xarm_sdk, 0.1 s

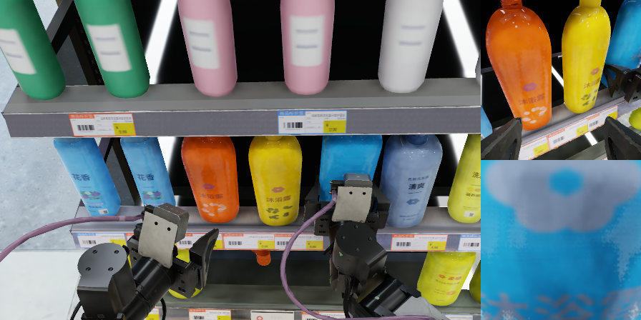R 340 -72 352, 100 -1 4, -1 -100 -5, 84. L 186 160 435, 89 -42 -18, -43 -90 1, 59. Camera -246 5 1077, 66 11 -74, 7 -99 -8
right.set_servo_cartesian([339.5, -72.4, 351.7, -49.9, -86.6, -130.9])
right.set_gripper_position(801)
left.set_servo_cartesian([186.0, 159.5, 434.8, 178.2, -79.6, -23.7])
left.set_gripper_position(559)

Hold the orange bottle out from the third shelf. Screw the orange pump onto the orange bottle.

right.set_servo_cartesian([340.6, -70.2, 301.9, -222.9, -83.6, 43.0])
right.set_gripper_position(416)
left.set_gripper_position(566)
